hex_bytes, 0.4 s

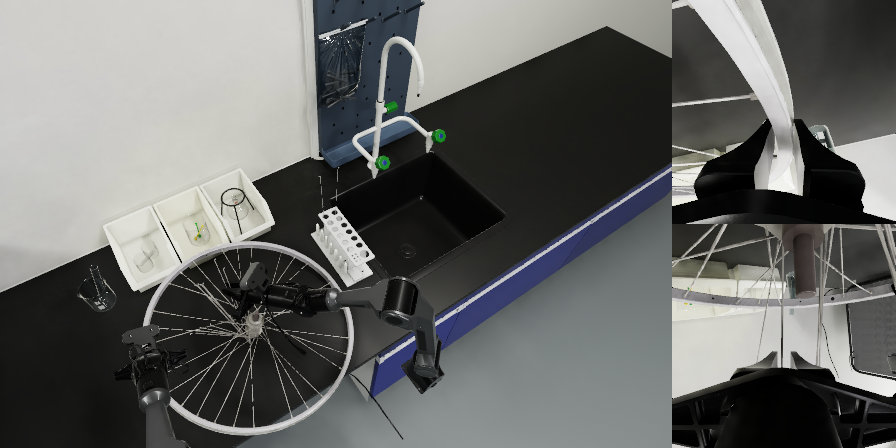R -285 1034 591, -94 19 28, -31 -14 -94, 14. L -477 1102 418, -40 79 46, -88 -19 -44, 14. Camera 1235, 0 79 62, 100 0 0

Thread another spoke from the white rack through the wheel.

81980380180281180181D800800800800800800E4B
